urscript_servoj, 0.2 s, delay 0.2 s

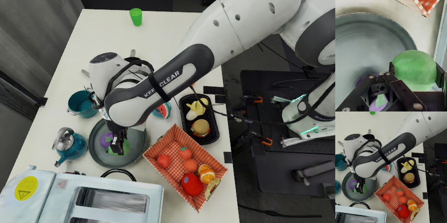R joints 0 49 10 -80 21 130 -9, 727 173 112, 0 40 -91, -2 91 40, 57. Camera 551 340 746, 2 -45 -89, -100 -5 0
servoj([0.0003, 0.8562, 0.1671, -1.3902, 0.3743, 2.2604, -0.1526])
rq_move(90)

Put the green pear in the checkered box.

servoj([-0.0039, 0.8305, 0.1714, -1.4089, 0.3793, 2.2656, -0.1578])
rq_move(204)
